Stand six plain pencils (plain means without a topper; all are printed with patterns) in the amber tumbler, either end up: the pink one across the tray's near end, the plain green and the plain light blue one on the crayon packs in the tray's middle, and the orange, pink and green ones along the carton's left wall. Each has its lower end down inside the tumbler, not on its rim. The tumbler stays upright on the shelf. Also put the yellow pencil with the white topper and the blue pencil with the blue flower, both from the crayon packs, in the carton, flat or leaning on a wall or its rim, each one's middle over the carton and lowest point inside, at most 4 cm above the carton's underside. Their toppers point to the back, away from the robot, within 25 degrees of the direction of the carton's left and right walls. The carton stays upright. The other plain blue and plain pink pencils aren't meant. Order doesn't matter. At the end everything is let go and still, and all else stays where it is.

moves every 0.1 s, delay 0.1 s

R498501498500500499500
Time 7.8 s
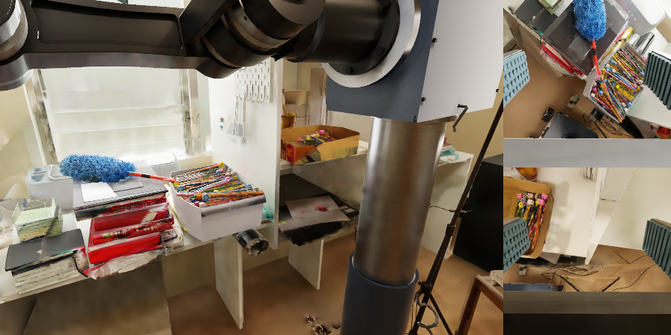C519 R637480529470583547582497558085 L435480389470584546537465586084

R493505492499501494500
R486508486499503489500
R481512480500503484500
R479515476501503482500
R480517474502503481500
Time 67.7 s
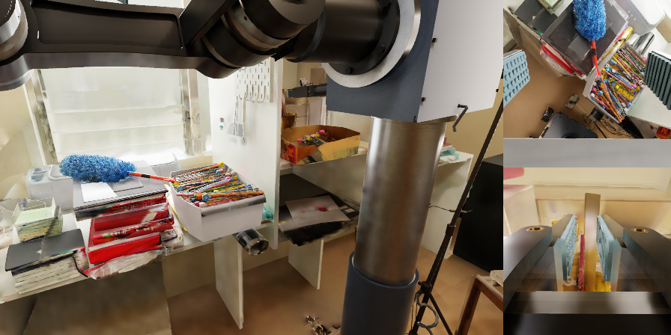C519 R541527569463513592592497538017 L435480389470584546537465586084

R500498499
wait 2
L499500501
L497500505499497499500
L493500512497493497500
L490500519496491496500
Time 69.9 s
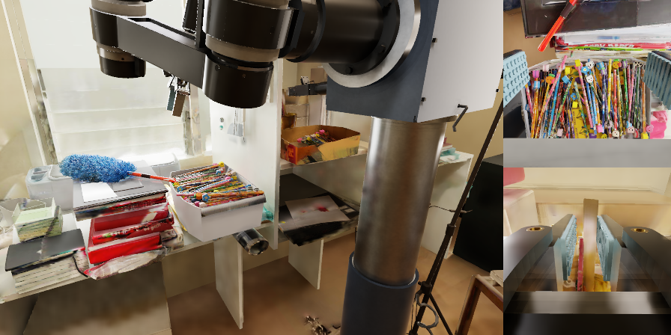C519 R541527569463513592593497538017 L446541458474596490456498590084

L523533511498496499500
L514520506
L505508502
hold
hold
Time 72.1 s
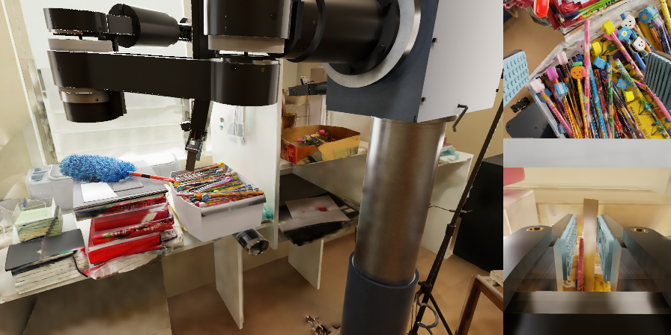C519 R541527569463513592593497538017 L456571445476597500500500600084

L498505499500500500495
L497510500501500501495
L497512500501500501495
L497512499500500500493
L496512499500499500493
L496513500500499500495
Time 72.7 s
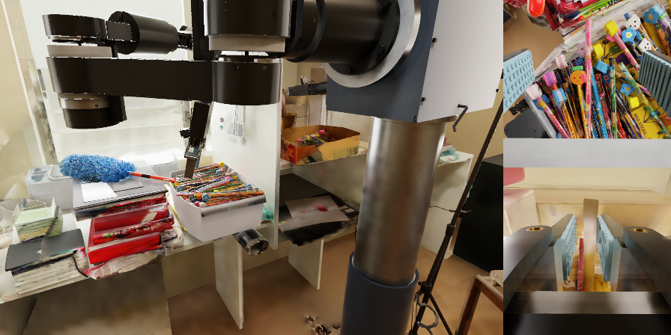C519 R541527569463513592593497538017 L455577445475597500500499600074

L496513500500500500493
L496512499500500500493
L497512499500500500495
L497512500500500500493
L496512500500500500493
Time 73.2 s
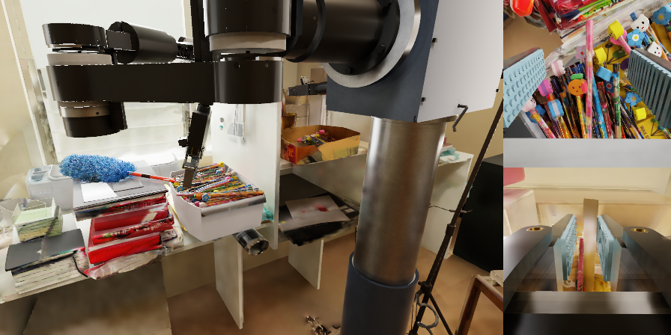C519 R541527569463513592593497538017 L453583445475597501499499600064

L496512500500500500495
L498513500500500500493
L499513500500500500493
L500510499500500500495
L500507499500500500493
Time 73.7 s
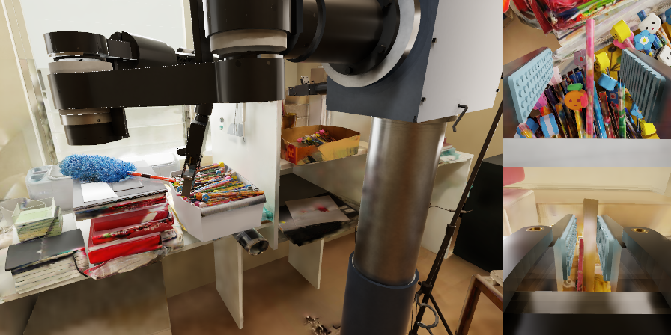C519 R541527569463513592593497538017 L452589445475597500499499600051

L500505500500500500493
L500505500500500500495
L500503500500500500493
L500501500500500500493
L500500500500499500495
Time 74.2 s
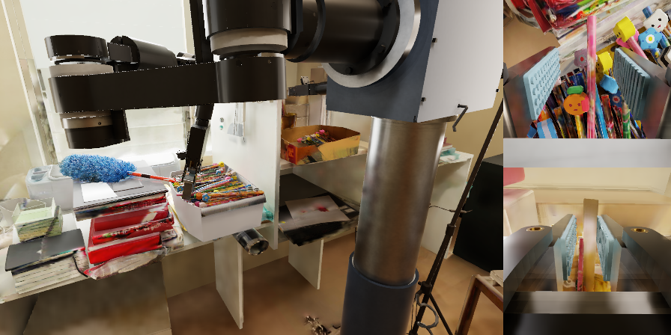C519 R541527569463513592593497538017 L452591445475597500499499600039

L500500500500499500493
L500500500500500500493
L500500500500500500495
L500500500500500500493
L500500500500500500493
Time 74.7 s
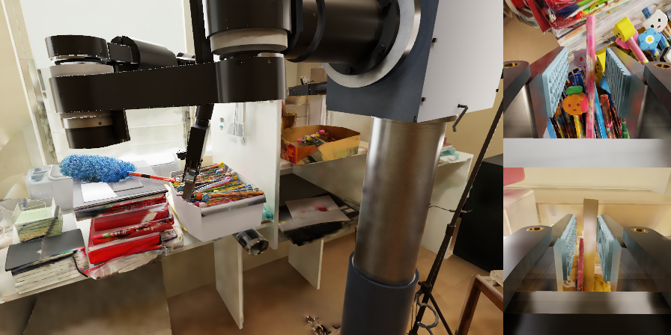C519 R541527569463513592593497538017 L452591445475597500499499600029

L500500500500500500495
L500500500500500500493
L500500500500500500493
L500500500500500500495
L500500500500500500493
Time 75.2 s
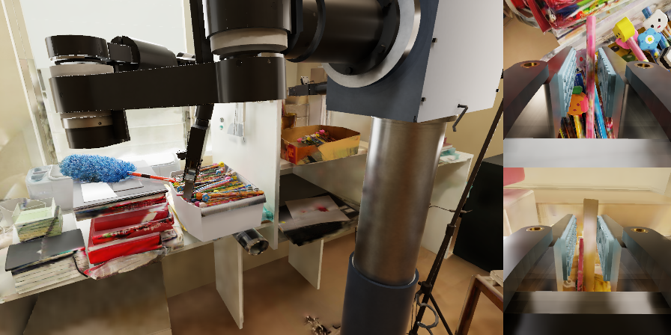C519 R541527569463513592593497538017 L452591445475597500499499600017

L500500500500500500494
L500500500500500500495
L500500500500500500495
L500500500500500500495
L500500500500500500495
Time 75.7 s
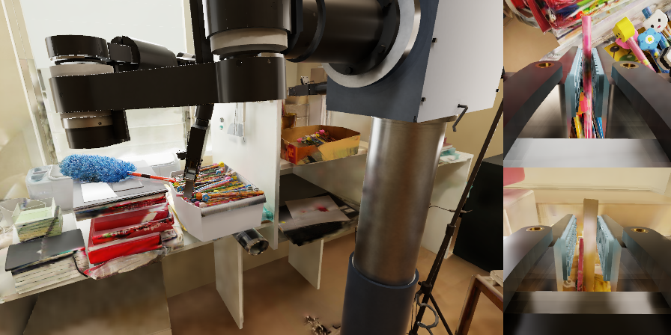C519 R541527569463513592593497538017 L452591445475597500499499600006

L500500500500500500495
L500500500500500500495
L500500500500500500495
L500500500500500500507
hold
L500498505500500501500
L500495510
L501492509500500502500
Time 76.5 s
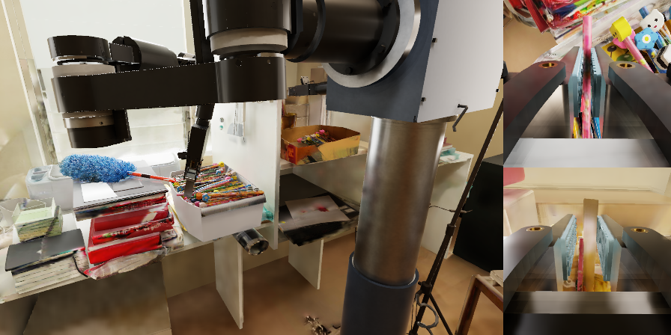C519 R541527569463513592593497538017 L452590447474597500499499600006

L501490506500500503500
L501488503
L500487501500500502500
L499486501
L500487501
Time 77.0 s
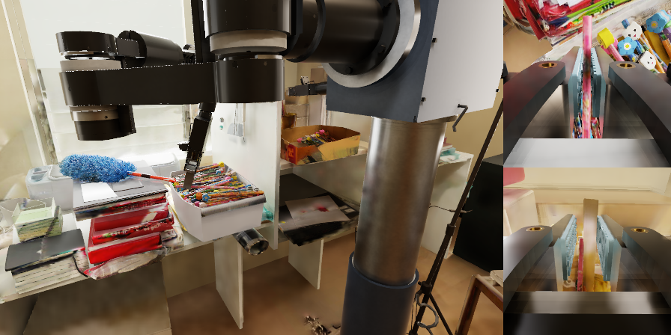C519 R541527569463513592593497538017 L451585448470596500499499600006

L500487500500500501500
L500487500
L501486500500500502500
L500486500
L500492500
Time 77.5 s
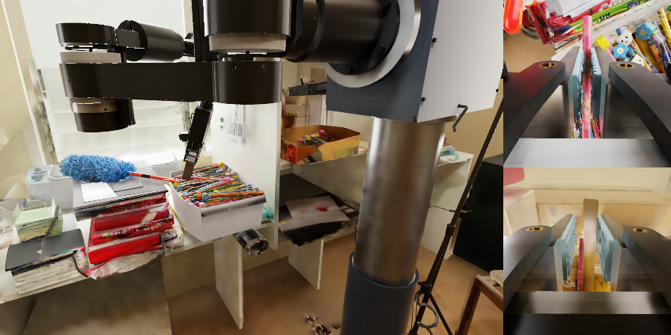C519 R541527569463513592593497538017 L451577448468595500499499600006

L500498500
hold
hold
L502501499500499499500
L507503495500495497500
L514505489499490494500
